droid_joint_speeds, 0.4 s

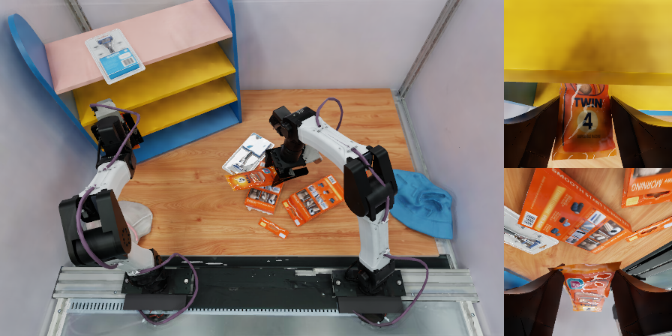R joints 32 118 99 -70 -10 102, 312 -34 107, -7 16 -98, -94 -35 1, 63. L joints 15 85 50 13 -11 -6, 421 453 177, 82 44 -38, 47 -88 0, 65. Camera -159 2 961, 50 3 -86, 1 -100 -3

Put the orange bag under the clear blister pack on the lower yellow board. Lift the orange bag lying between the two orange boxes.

[0.00, 0.00, 0.00, 0.00, 0.00, 0.00, 0.75, 0.00, 0.06, -0.05, 0.12, 0.00, 0.00, 0.73]
